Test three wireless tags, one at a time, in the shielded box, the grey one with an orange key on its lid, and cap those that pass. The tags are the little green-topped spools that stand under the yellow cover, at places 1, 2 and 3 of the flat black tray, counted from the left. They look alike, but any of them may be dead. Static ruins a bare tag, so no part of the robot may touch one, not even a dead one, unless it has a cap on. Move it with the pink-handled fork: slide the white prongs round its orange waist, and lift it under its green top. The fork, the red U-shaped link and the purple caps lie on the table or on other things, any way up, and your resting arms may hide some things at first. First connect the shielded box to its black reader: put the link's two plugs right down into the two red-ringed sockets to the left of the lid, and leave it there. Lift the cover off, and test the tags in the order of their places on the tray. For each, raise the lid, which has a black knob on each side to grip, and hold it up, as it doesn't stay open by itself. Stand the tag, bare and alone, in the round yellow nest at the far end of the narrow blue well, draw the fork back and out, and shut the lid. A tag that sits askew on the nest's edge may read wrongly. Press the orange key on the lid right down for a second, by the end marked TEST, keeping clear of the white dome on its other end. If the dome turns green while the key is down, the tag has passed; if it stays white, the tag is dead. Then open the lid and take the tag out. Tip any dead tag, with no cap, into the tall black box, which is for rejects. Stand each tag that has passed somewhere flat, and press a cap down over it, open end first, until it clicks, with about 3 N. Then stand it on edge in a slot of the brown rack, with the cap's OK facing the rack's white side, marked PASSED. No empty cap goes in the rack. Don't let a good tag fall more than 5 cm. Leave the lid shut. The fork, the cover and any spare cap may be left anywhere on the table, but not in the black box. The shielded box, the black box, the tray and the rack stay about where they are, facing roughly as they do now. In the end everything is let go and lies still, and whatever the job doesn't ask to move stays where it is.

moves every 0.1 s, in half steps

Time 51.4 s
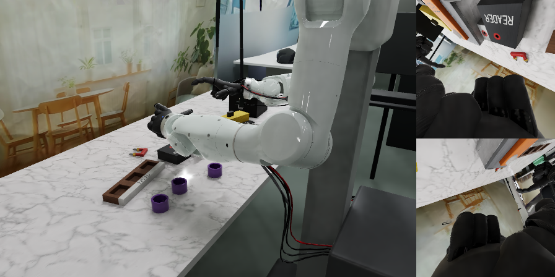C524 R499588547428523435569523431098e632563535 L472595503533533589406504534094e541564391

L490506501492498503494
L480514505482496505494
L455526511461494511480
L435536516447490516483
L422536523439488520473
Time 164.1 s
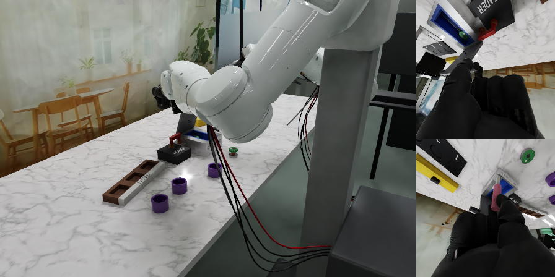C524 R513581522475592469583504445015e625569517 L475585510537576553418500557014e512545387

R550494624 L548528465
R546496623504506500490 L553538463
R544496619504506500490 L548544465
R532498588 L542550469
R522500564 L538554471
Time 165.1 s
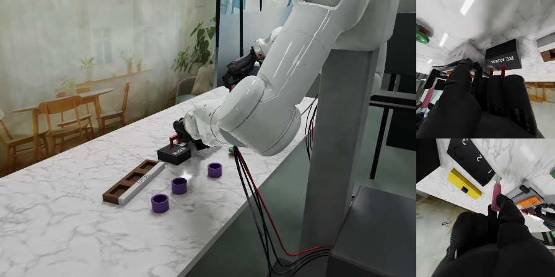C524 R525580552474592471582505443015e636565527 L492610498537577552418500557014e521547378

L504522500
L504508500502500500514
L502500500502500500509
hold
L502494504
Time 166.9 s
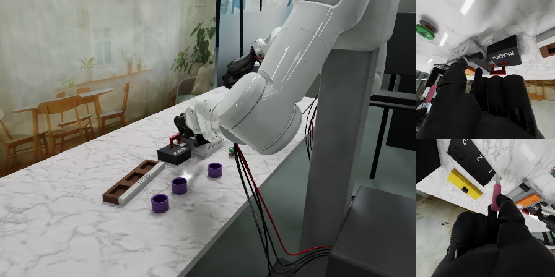C524 R525580552474592471582505443015e636565527 L492605499536578552418500557029e521546378

L532474558489500509489
L553480578491502507484
L551484578491502507490
L540498563494502506494
L531510548496502504500e509528547
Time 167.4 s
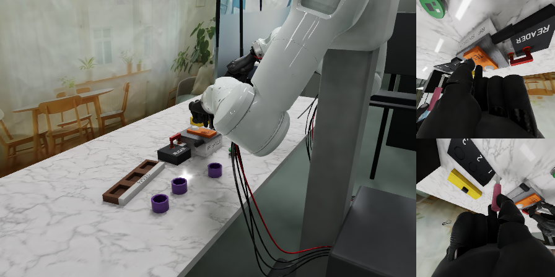C524 R525580552474592471582505443015e636565527 L502602514531584545418499557008e520553389

L513526521e512520525
L504530506
L498530496
L502526498
L502518500
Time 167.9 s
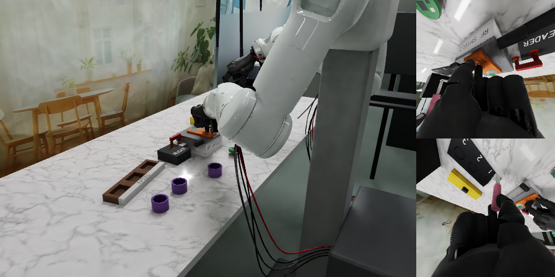C524 R525580552474592471582505443015e636565527 L503607516530584545418499557007e522555392

L502516498
L502512498
L502510498
L502508496
L502508496
L502508496
L502508496
L502508496
L502508496
L502508496
L502508496
L502508496
L502508496
L502508496
L502508498
L502508498
L502508496
L502494496
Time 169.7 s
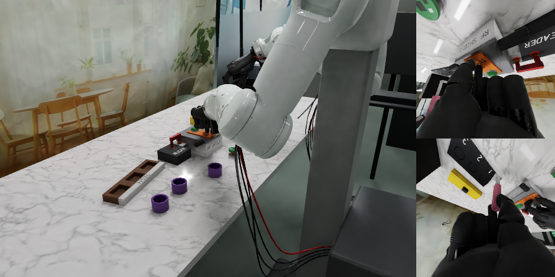C524 R525580552474592471582505443015e636565527 L503608516530584545418499557007e522555392

L502482494
L491466481502500498505
L480460467504500496505
L454468437510498495518
L442482414515500491518
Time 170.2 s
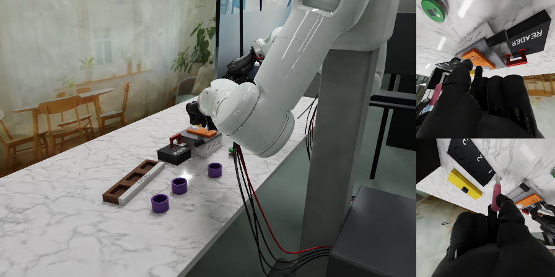C524 R525580552474592471582505443015e636565527 L499601508535580549419500558019e521551384

L442510414511498493519
L454524435506498494511
L480544469502498496506
L491554489
L506548504
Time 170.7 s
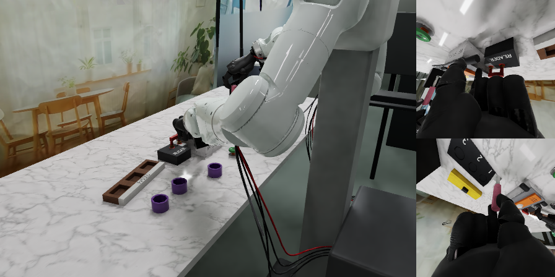C524 R525580552474592471582505443015e636565527 L491607497536577553418500557033e522547376

L508538507
L504518504502500500485
L500506502502500500485
L498502500500500500494
hold
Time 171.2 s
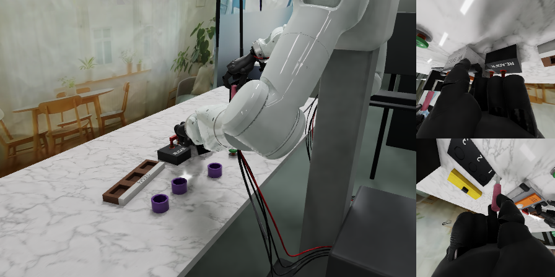C524 R525580552474592471582505443015e636565527 L492612498537576553418500557020e523549378

hold
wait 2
L498498502500500500487
L500498502500500500487
hold
hold
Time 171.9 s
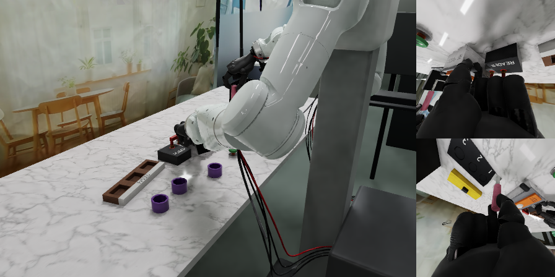C524 R525580552474592471582505443015e636565527 L492612498537576553418500557015e523549378

hold
L500492500
L498482500
L496462504
L492446505
L485436511
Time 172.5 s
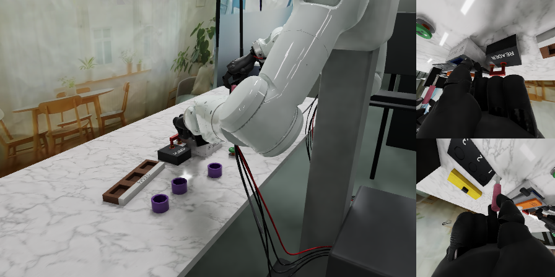C524 R525580552474592471582505443015e636565527 L491605499537576553418501557015e521547377

L479434515
L471436520
L464438524
R493500483 L458444529
R486500467 L452448533
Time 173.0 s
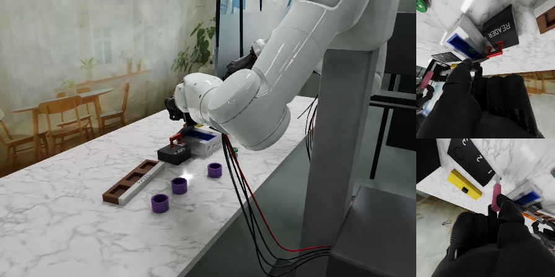C524 R524580551474592471582505442015e635565526 L484592504538576552418501557014e517545380

R471498428 L448458535
R459496401 L445466536
R452494378 L456480527
R450494374 L469490520500500500504
R448494382 L483498509e501510516
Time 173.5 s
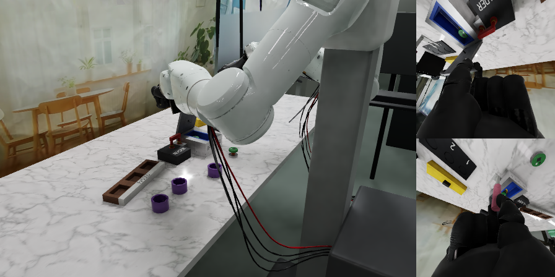C524 R515580527474592472581505442015e626568518 L475585511537576553418499558014e513546387

R447500392 L494500504e504508506
R443508426
R439512450
R453510479
R467506486
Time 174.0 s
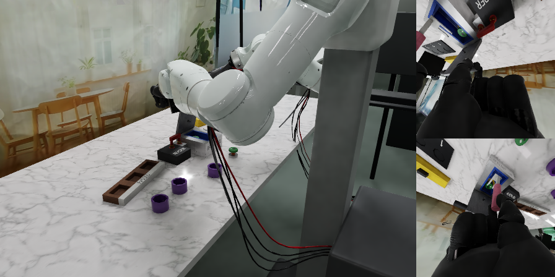C524 R502583514474592470582504443015e615569512 L474585511537576553418499558014e513547388

R484502495
R492498497
hold
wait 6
R500512500
R500524500
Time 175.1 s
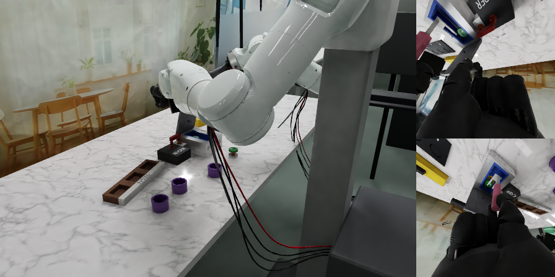C524 R500583514473592471582505443015e614569512 L474585511537576553418499557014e513547388

R504548500498500498490
R506562498
R508556501
R508544503
R498524506
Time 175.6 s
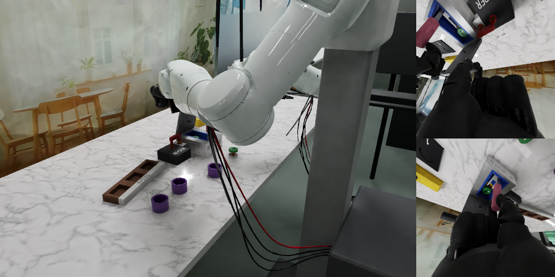C524 R501593513474592470582505443015e617570512 L474585511537576553418499557014e513547388

R491512511500500500490
R479502519504500504490
R472502522506500506490
R477504518504500504490
R483502517504500504490
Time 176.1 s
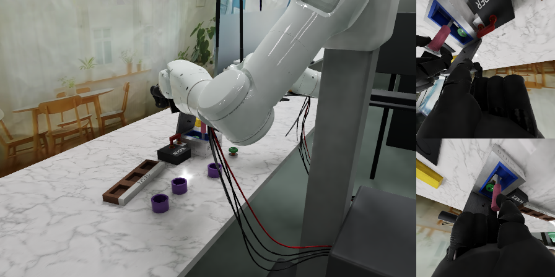C524 R496595517471591472582509443015e615569513 L474585511537576553418499557014e513547388

R491500509
R498502504
R502496504
R502490504
R504480500
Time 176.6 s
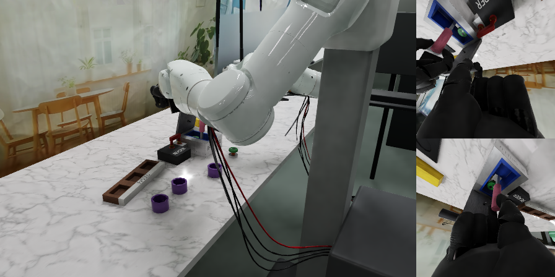C524 R495595517470591473582510443015e614569513 L474585511537576553418500557014e513547388

R506474498
R519472487
R528472478
R525462480
R519448487
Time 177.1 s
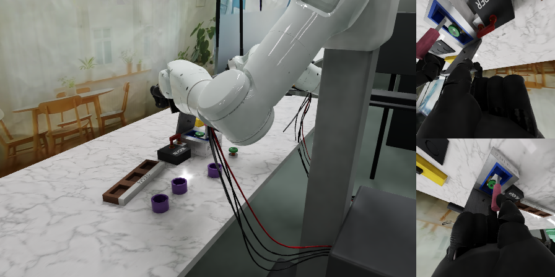C524 R499588514470592473582510443015e616569513 L474585511537576553418500557014e513547388

R509450493
R502458494
R502478498
R500490500
hold
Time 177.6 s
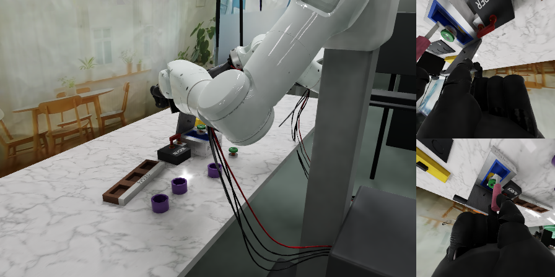C524 R501580514470591473582510443015e615569512 L474585511537576553418500557014e513547388

hold
R511496493
R521492485
R541480481500490500490
R557468484498482500490
R562464502500470500490
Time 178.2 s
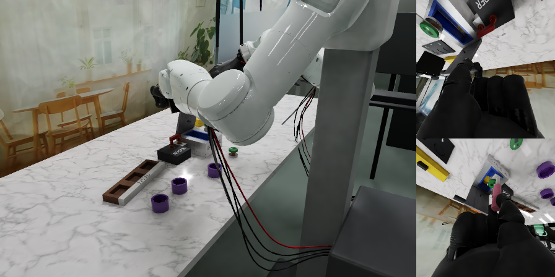C524 R509575510473591469587510452015e621569515 L474585511537576553418500557014e513547388

R561464522500460500490
R562478538502458500490
R559490542504458500490
R560500538504458498490
R557502540502458498490
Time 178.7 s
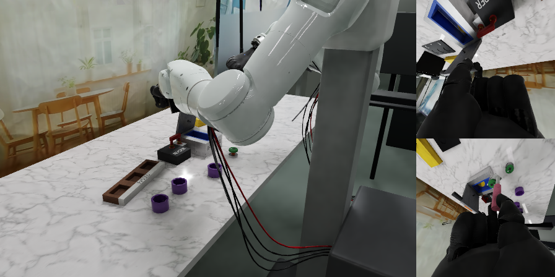C524 R524572514489591460599509492015e634564530 L474585511537576553418500557014e513547388

R554522538502462500490
R550546537504466498490
R548582527502468496490 L509504493
R540602525500472496490 L515508487
R529596516499482492490e526476528 L532516478
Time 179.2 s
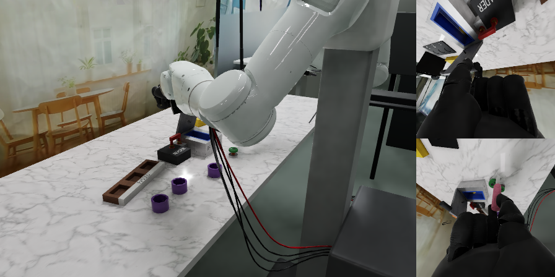C524 R534585520499592460597510521015e644558537 L475585510537576554418499557014e514547387

R515576509501492492490e512476535 L540522471
R506550502503496492490 L546530467
R498532498501498492490 L544536469
R494516500e488490523 L540540471
R496510498500500496490e494486528 L538544473
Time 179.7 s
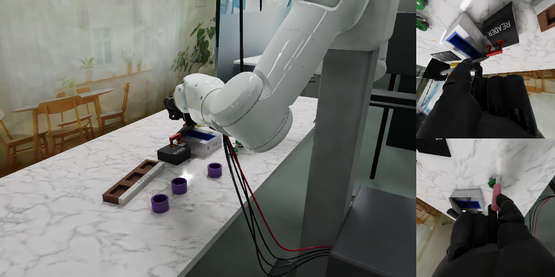C524 R535597521506592461597504524015e644555544 L486594503537576553418500557014e519546379

R512508503 L534548476
R522504505 L527550480
R537502511 L521552483
R547500513e549456523 L519556487
R543500511e542454527 L513548491
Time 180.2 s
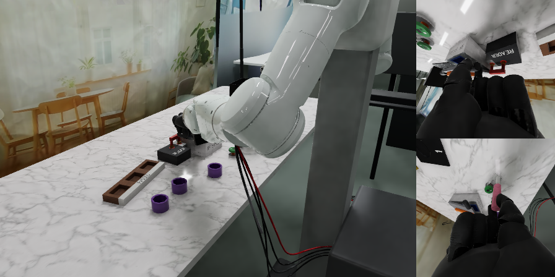C524 R542597523507592461597503524015e650549548 L491607499537576553418500557014e523548377

R536502508 L508542495
R520482503 L504528498
R510466503 L502520498
R506456504 L502508500500500500514
R506456504e508470523 L502502500500500500509
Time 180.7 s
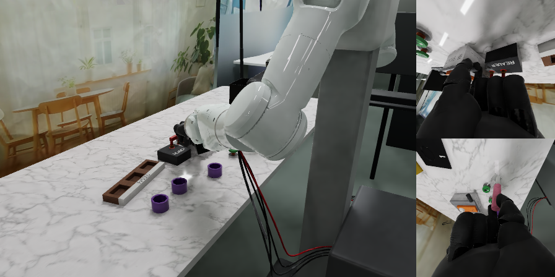C524 R546591523507592460597503524015e654543551 L492612498537576553418500557017e524549378

R504472502e505478518 L502498500500500500517
R502490502 L502496502502500500515
L500496502502500500508
L500496502
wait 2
L498490500
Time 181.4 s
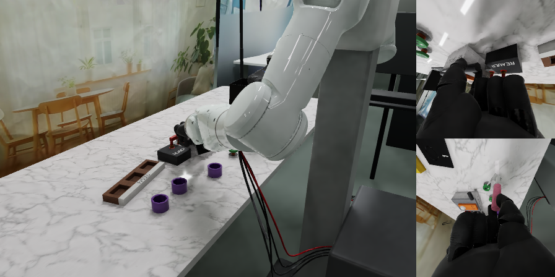C524 R546589524507592461597503524015e655541553 L492612498537576553418500557031e524549378

L496482496
L493462487
L489448483
L485438483
L487438483
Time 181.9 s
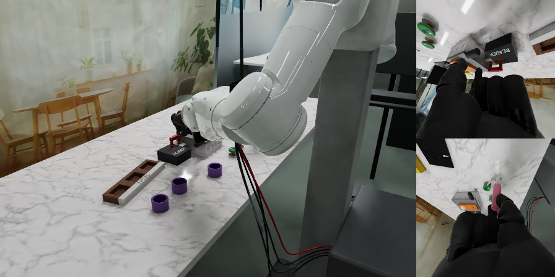C524 R546589524507592461597503524015e655541553 L491601495537576554418500557031e522544374

L489454487
L493470491
L496488494
L498496496
hold
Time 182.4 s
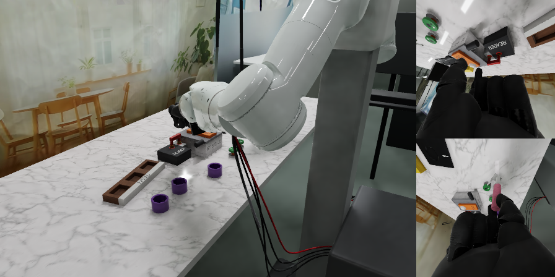C524 R546589524507592461597503524015e656540553 L489596494537576554418500557031e521541371

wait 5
R507504517500508500490 L497504488492500505500
R516508533500516500490 L494508474483500511500
R538518567500534500490 L490516445468500522509
R554526592500546500490 L485522423456500533509
R563536601500548498490 L484526409447502537512
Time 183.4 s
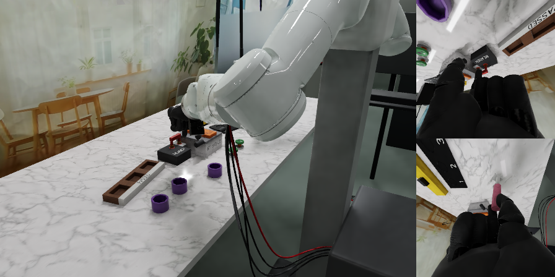C524 R553592538496592460600504499015e665533550 L486600480520593530417500556039e519535368

R562538596500548498490 L486528405443502538509
R540540559500530498490 L484528405441500538511
R519540521498512498490 L488528407443500538508
R504526502 L488528411447500537510
R500514500 L492532413450500533508
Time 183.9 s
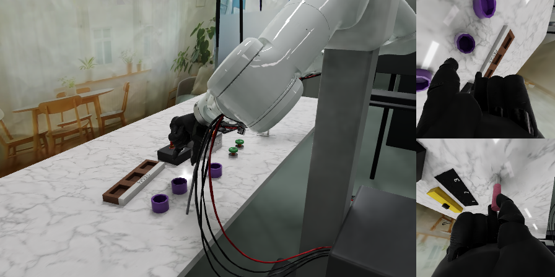C524 R560599548490592461598503481015e672531544 L480607455485597479417499556055e517531367

R498506500500500500514 L496524440462500522506
R498504500500500500507 L501520462475500512500
R500504500500500500520 L497508486489502507500
R500502500500500500516 L502506498
R500502500500500500509
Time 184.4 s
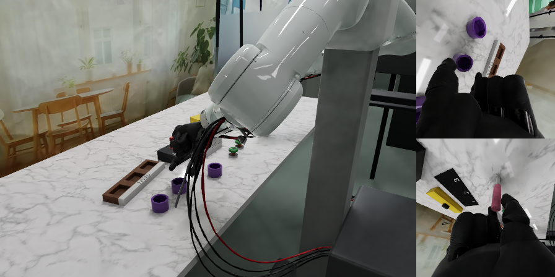C524 R559600548490592462598503481030e671531544 L480610448476591465417500556058e518533368

hold
hold
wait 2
R500492502
R502482504
R501464508
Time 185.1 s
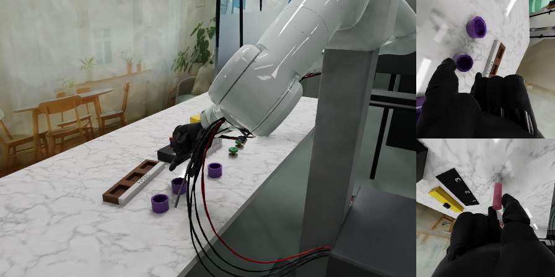C524 R559598549490592461598503481031e672531544 L480610448476591465417500556058e518534368

R503450508
R505440514
R509438519
R514438529
R518438535
